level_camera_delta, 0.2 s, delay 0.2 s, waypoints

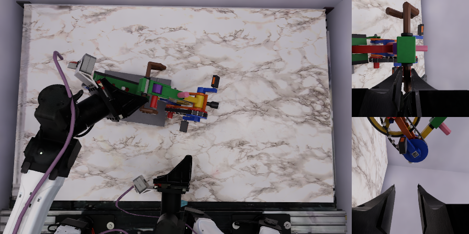R 36 699 -66, 6 3 100, -14 -99 4, 36. L -83 585 97, 73 37 58, 51 -85 -10, 9. Camera 853, 1 100 8, 100 -1 0

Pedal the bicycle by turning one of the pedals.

R500500500500500500501 L501492502503502498515
